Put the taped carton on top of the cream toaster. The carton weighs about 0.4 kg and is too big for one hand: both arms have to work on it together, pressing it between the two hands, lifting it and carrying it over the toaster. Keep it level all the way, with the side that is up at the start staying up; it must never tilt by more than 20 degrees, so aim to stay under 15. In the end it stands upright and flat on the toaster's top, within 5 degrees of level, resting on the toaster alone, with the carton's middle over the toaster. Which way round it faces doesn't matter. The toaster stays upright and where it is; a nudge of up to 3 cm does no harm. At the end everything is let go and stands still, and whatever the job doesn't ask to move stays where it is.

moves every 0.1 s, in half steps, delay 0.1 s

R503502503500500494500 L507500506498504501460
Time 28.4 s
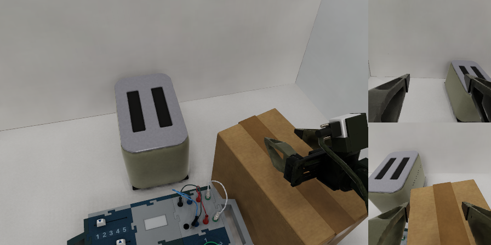C549 R545612337458536583591515539068 L425587298491512599598486510068

R509504504497500487500 L514502512493506502460
R515506508496498476500 L527500523486512505460
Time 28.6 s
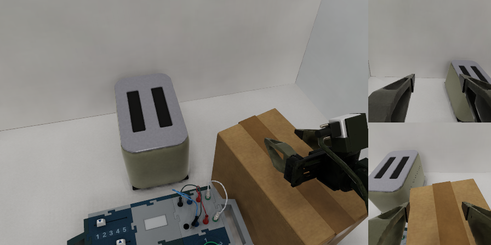C549 R546613337459538583591513539068 L426588299492513599599486510036

R515502514496496468500 L536492530484516508464
R520500517495492462500 L547490536481520510476
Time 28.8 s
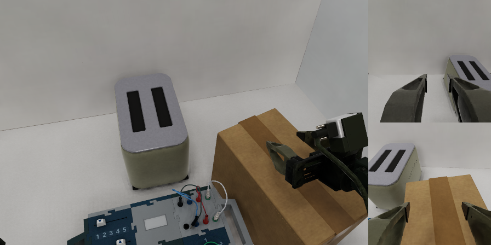C549 R547615337462544581592506539068 L429589301496518598599489506006

R522500518492490457500 L551490542481522510494
R526496519489488460500 L557492543481524512500
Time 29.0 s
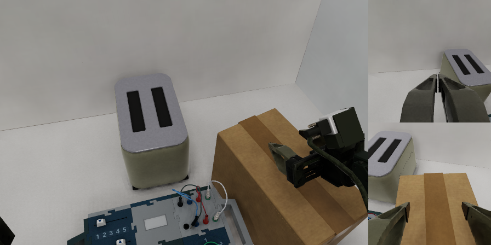C549 R549616338466551579591495542068 L433589304502525597600493500000

R525494516489486460500 L559496544480524514500
R525492515488484464500 L562496542482524514500
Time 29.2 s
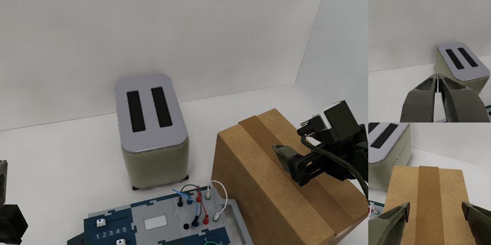C549 R552617339470559575587484547068 L438589308508531595600496493000

R523488514486482466500 L564498541482524516500
R525488515483480467500 L568500540484524517500
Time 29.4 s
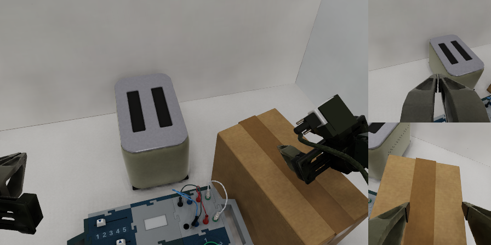C549 R554617340473566570581477553068 L443590311513538592599500486000

R523486514485476469500 L569502538484524517500
R526486513484474471500 L574504535485524517500
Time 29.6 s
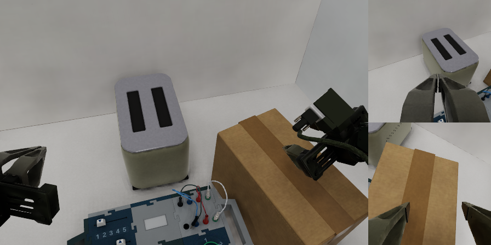C549 R556617340475572564574471561068 L449592314518544588598504478000

R524484512484472473500 L576504535485524517500
R522484510483470477500 L581508532487524517500
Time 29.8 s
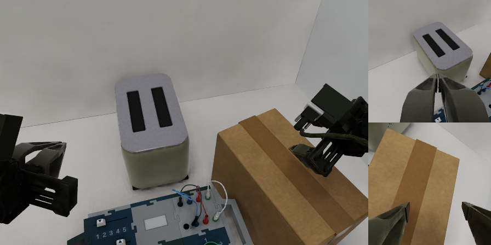C549 R559617341477578558566469569068 L456593317521550584595508471000

R522484510483466479500 L581508530487522517500
R524484510483464484500 L586510526489524518500
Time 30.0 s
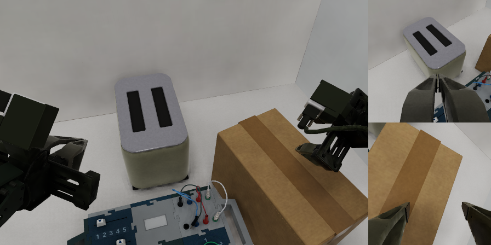C549 R561617341477583550555469577068 L463596320524556580592513464000

R525482508485464486500 L587512524489524518500
R523482508486462490500 L590514518491522518500
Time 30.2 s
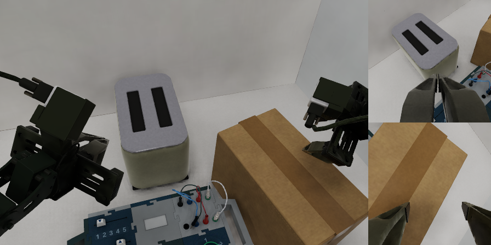C549 R564617341476587542544471585068 L470599322526561575589516456000

R521484507487460493500 L591516516493522519500
R522484510490458498500 L594516511493524519500
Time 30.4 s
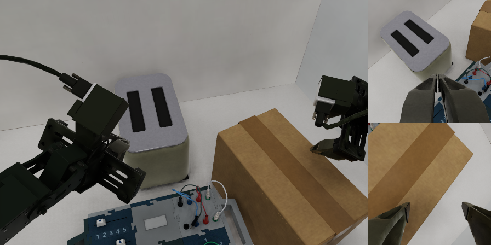C549 R566617341474590535532474591068 L478602323527565571584521449000

R523486508490458500500 L591518508495522519500
R523488508493458502500 L592520504496522517500
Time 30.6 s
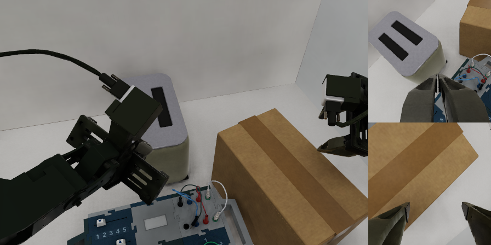C549 R568617342470591528519477596068 L486605324527569567578525443000

R521490507495458505500 L593520500498522518500
R521496507498458508500 L590520496498520516500
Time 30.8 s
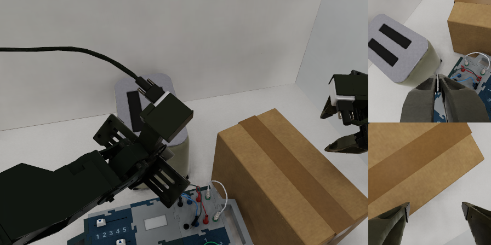C549 R571617342466592521506480598068 L494609324527573563572528437000

R521498507499456512500 L591520492500520516500
R521502507502456515500 L590522487500520516500
